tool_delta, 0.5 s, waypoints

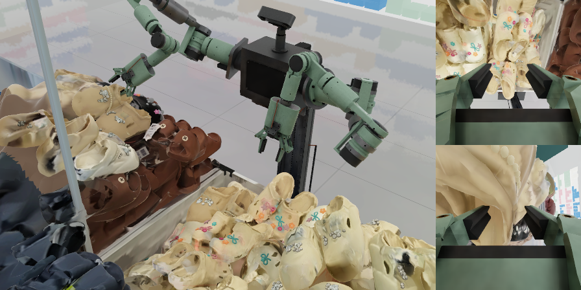R -422 930 1775, -76 62 17, -46 -71 54, 54. L 175 947 1327, -20 98 -7, -82 -13 56, 55. Camera 2248, 0 56 83, 100 0 0

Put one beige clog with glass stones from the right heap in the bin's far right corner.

R499501502500500500446 L499500502500500500501
